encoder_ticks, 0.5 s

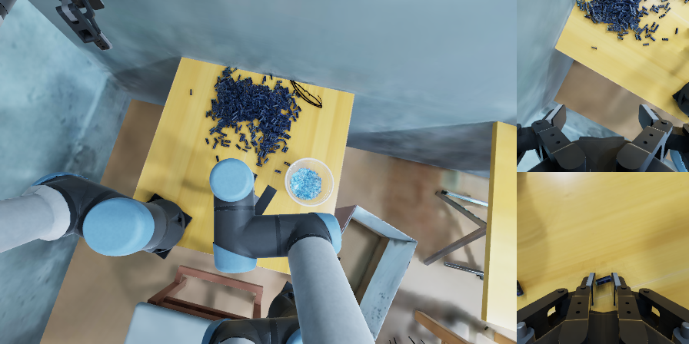R joints -146 -89 143 -144 -90 124, 199 70 24, -1 0 -100, -100 0 1, 18. L joints -170 -110 108 -87 -89 52, 311 430 340, 0 2 -100, -66 -75 -1, 85. Camera 167 -12 719, 17 12 -98, 54 -84 -1
392,1035,3680,407,1025,3463,18,118,791,3272,1056,1038,2635,85

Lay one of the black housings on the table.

405,1012,3640,466,1024,3695,29,118,791,3272,1056,1038,2635,85
